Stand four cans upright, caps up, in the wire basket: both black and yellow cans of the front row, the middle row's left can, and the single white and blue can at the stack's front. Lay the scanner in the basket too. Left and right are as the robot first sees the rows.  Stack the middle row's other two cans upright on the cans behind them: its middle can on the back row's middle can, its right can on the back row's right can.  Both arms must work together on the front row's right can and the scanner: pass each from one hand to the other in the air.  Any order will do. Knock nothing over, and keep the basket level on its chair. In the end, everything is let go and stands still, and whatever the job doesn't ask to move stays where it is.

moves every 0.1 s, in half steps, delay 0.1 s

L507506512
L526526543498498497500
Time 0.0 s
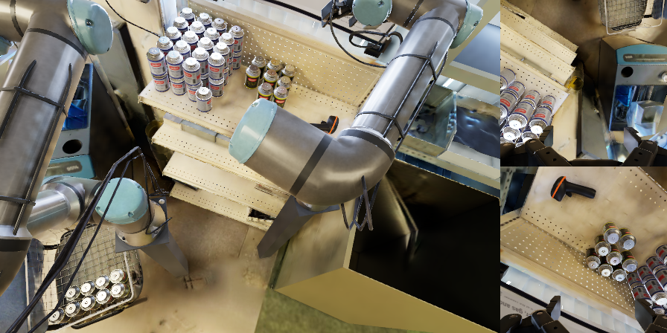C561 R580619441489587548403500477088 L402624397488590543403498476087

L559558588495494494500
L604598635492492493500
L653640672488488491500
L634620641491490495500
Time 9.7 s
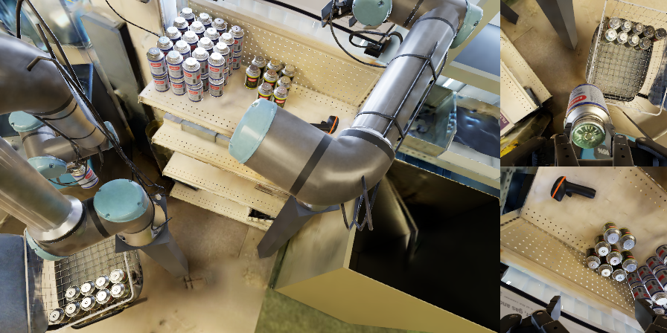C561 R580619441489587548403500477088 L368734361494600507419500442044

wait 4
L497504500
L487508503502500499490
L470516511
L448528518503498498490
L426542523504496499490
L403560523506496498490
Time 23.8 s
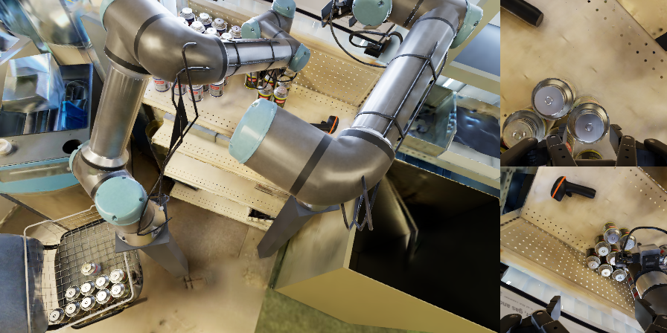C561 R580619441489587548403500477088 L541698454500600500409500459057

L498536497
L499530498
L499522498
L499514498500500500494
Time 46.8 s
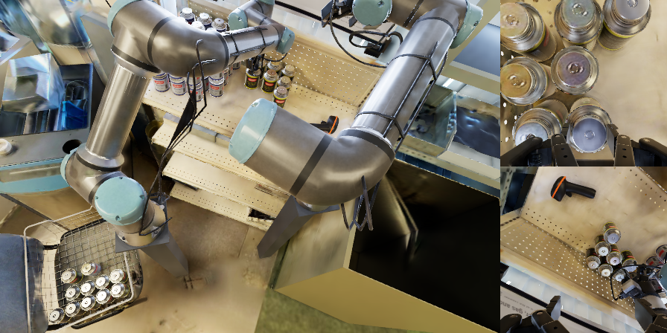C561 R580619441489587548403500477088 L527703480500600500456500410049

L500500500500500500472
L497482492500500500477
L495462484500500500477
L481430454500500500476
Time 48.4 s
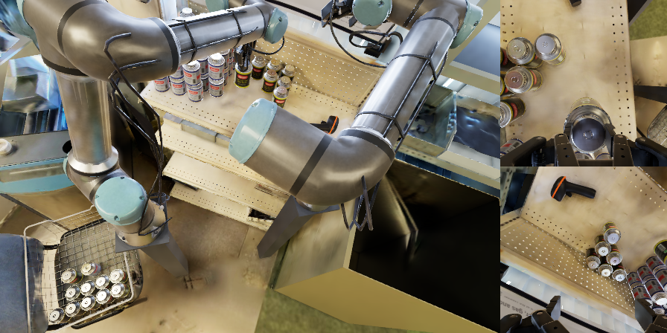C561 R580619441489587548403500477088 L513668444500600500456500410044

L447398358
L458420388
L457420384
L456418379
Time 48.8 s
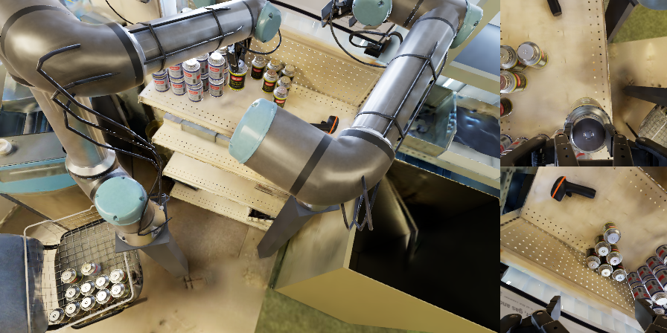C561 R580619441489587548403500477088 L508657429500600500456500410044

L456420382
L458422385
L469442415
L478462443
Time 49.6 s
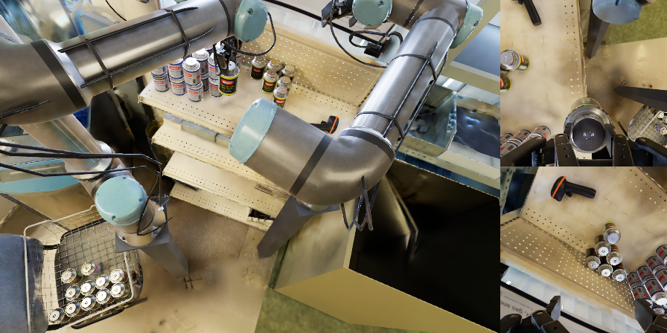C561 R580619441489587548403500477088 L501645412500600500456500410044

L499498496
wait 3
L492504503
L474520518500496500490
L443546540500492500490
L400578566500488500490
L352614584500484500490
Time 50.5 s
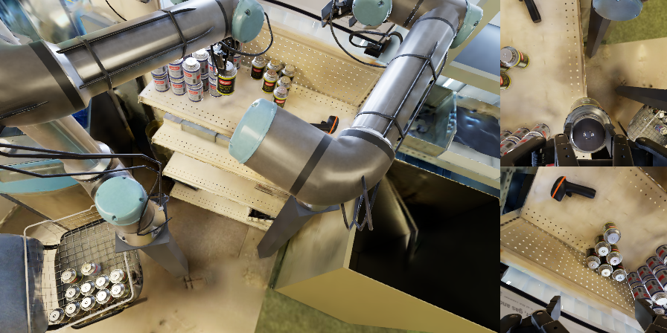C561 R580619441489587548403500477088 L498647413500600500457500410044

L301646593500480500490
L332622574500484500490
L294642565500480500490
L255660548500476500490
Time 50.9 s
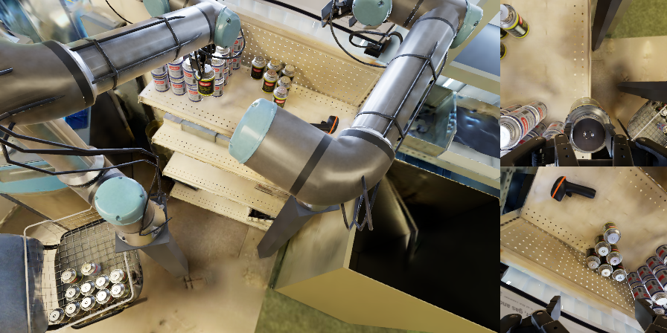C561 R580619441489587548403500477088 L476664424500600500464500407044

L297630533500480500490
L252652512500478500490
L315612501500484500490
L269638476500480500490
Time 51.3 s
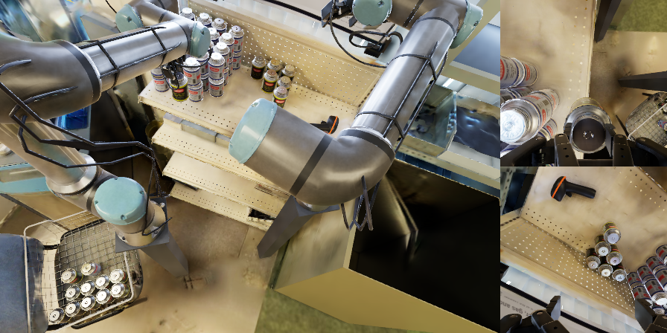C561 R580619441489587548403500477088 L449681428500600500473500404044

L324604473500484500490
L278632441500478500490
L328600447500484500490
L287626408500480500490
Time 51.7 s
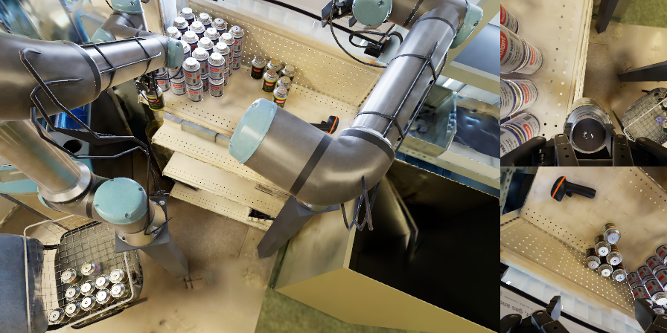C561 R580619441489587548403500477088 L425695424500600500480500402044

L338596424500484500490
L305616381500480500490
L290630340500476500490
L329606360500480500490
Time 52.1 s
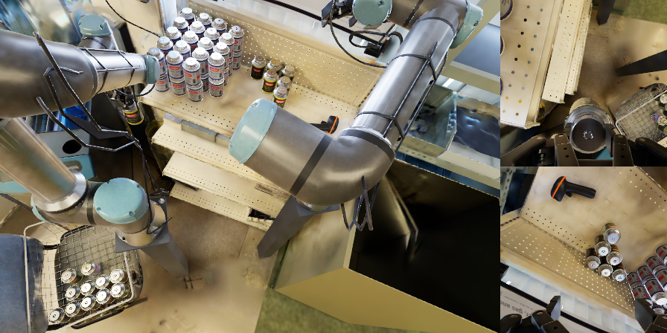C561 R580619441489587548403500477088 L402708413500600501488500401044

L327612323499478498490
L343610301499476498490
L381586336499482498490
L392584321500480500490
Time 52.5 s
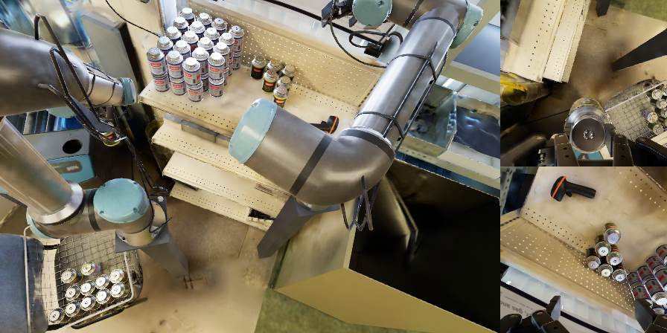C561 R580619441489587548403500477088 L381722392500600500497500400044

L410576319500482500490
L425572317500482500490
L443560334500484500490
L461546370500488500490
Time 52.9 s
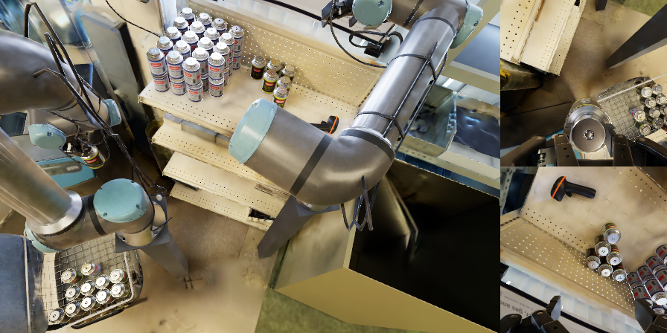C561 R580619441489587548403500477088 L371731371500600500505500400044

L478530413500492500490
L489518450
L495508474
L497504487
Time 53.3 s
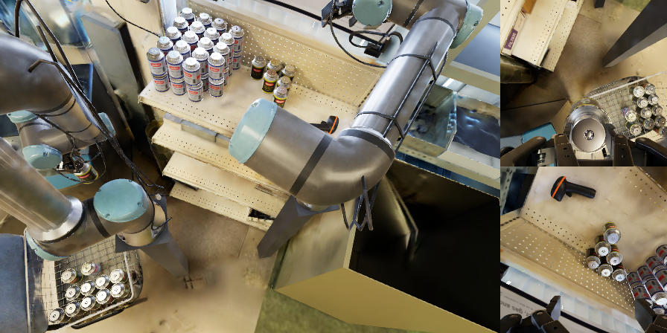C561 R580619441489587548403500477088 L368734361500600500508500400044

L498502494
hold
hold
hold
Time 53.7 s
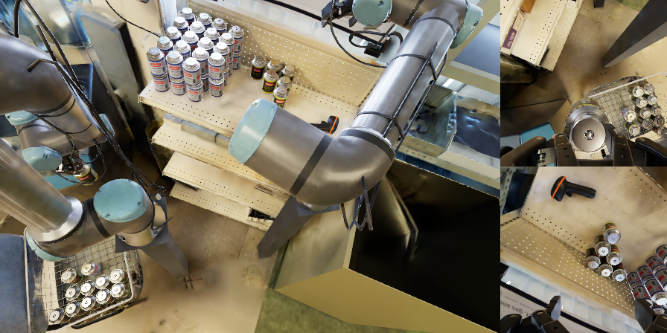C561 R580619441489587548403500477088 L368734360500600500508500400044

L496504501
L488510504
L475522507500496500490
L459536512
L441554516500492500490
L424574517500492500490
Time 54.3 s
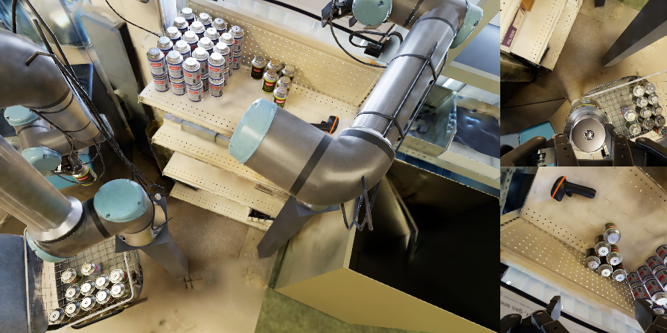C561 R580619441489587548403500477088 L365737361500600500510500400044

L410596515500490500490
L397620508500488500490
L388646497500486500490
L383672480500484500490
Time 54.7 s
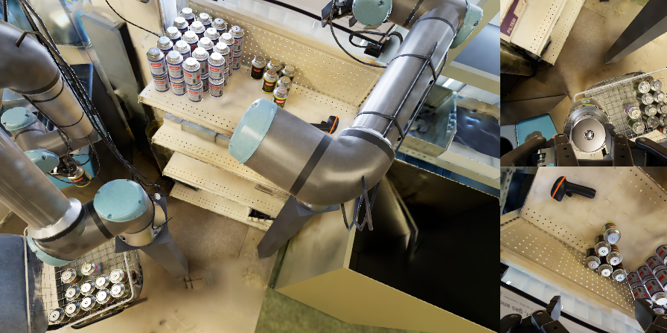C561 R580619441489587548403500477088 L354749363500600500514500401044

L383698462500484500490
L390722441500484500490
L418678448500488500490
L430692430500486500490
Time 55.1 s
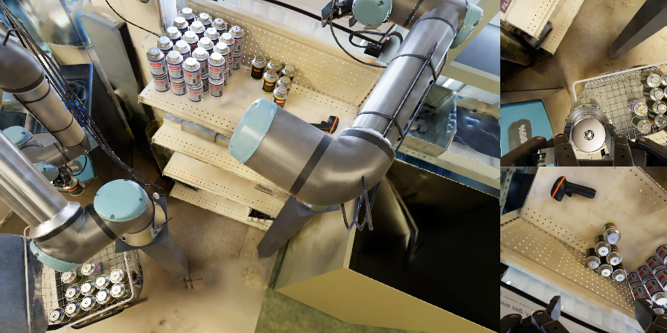C561 R580619441489587548403500477088 L341769359500600500520500402044

L443710412500486500490
L455738388500484500490
L470694407500488500490
L486708389500486500490
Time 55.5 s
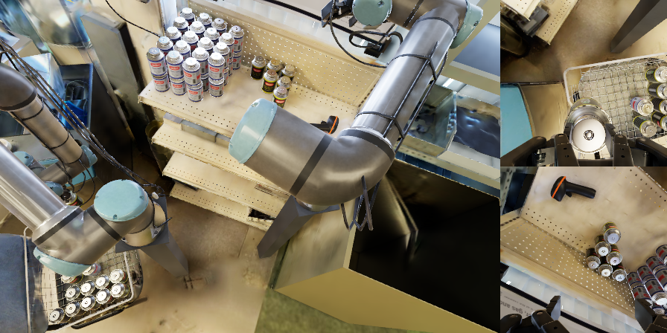C561 R580619441489587548403500477088 L334794350500600500525500403044

L508716374500486500490
L512672396500490500490
L531688381500488500490
L552696369500488500490
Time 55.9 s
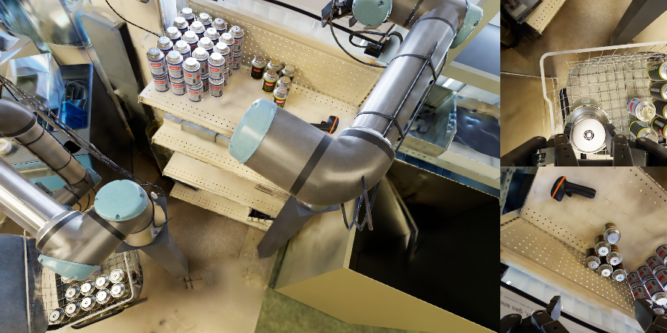C561 R580619441489587548403500477088 L333818336500600500531500405044

L575710357500486500490
L566666384500490500490
L582662382500490500490
L593652386500490500490
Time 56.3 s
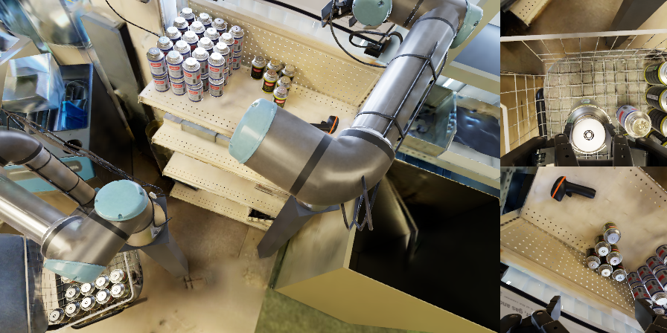C561 R580619441489587548403500477088 L341843319500600500536500407044

L606650386500490500490
L613640391500490500490
L610622403500490500490
L596598422500492500490
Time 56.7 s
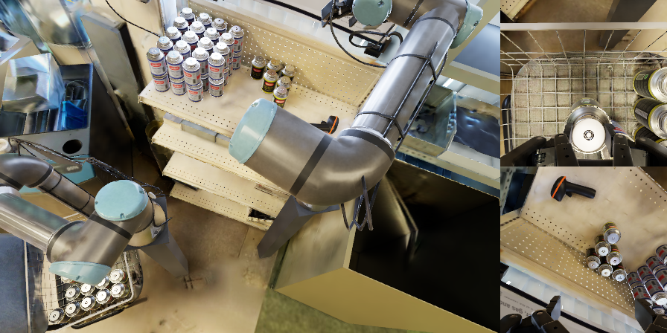C561 R580619441489587548403500477088 L353861306501600500540500408044

L573570445
L548544464
L528526481
L515514490
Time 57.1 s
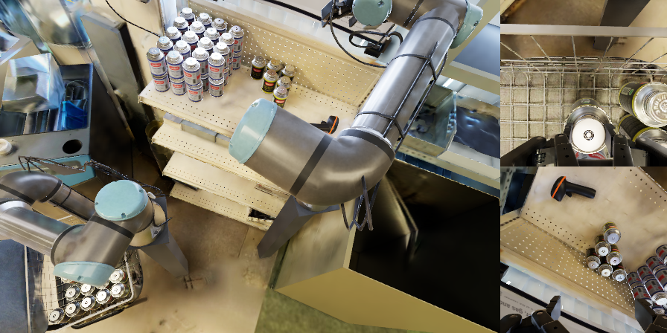C561 R580619441489587548403500477088 L361868300501600500542500409044

L506506495
L503504498
hold
hold
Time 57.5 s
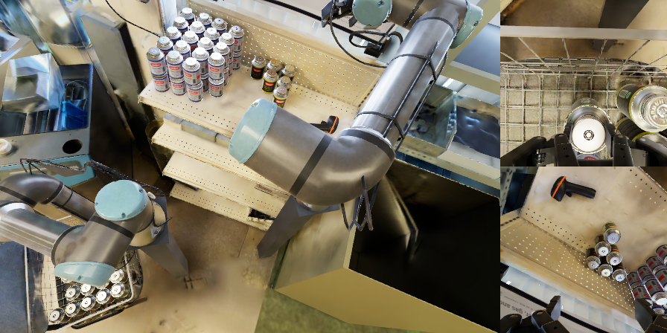C561 R580619441489587548403500477088 L362869299501600500542500409044

hold
L500500500500500500514
L500500500500500500513
L498476501500500500513
L500452503500500500513
